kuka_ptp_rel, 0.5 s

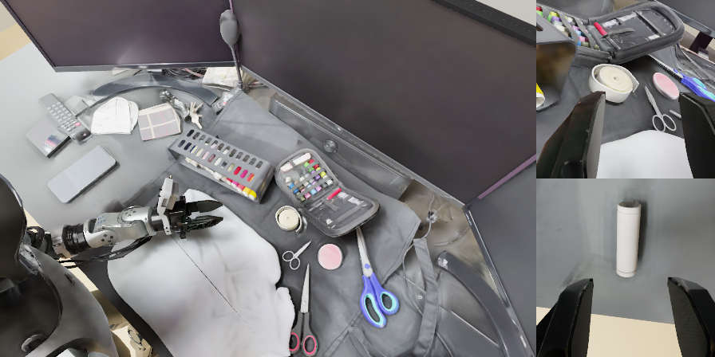R joints -18 -102 39 20 56 40 53, 128 -433 83, -2 -1 -100, 20 -98 1, 37. L joints -13 20 -27 -14 -39 6 -7, 298 -15 115, 76 -65 2, -60 -68 41, 37. Camera 177 -276 781, 33 31 -89, 67 -74 -1

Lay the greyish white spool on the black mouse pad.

R: PTP_REL {A1 0.85, A2 -0.48, A3 0.00, A4 -0.13, A5 0.92, A6 -0.86, A7 -0.35}
R: GRIP(38.3)
L: GRIP(38.5)
